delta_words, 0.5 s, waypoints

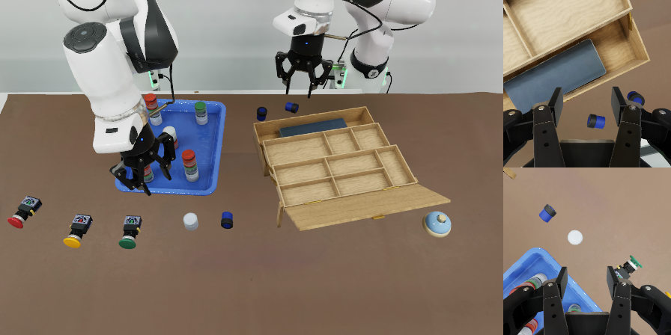R -196 709 463, 18 97 -16, -71 2 -70, 52. L 130 703 744, -6 97 -24, -97 0 24, 53. Camera 873, 1 81 58, 100 -1 0

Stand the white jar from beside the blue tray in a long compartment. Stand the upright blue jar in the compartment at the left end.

R right 60 down 91 near 13 tipnear 4 ccw 11 tipright 4 open 1 L left 89 down 97 away 67 tipnear 6 cw 6 tipleft 2 close 1
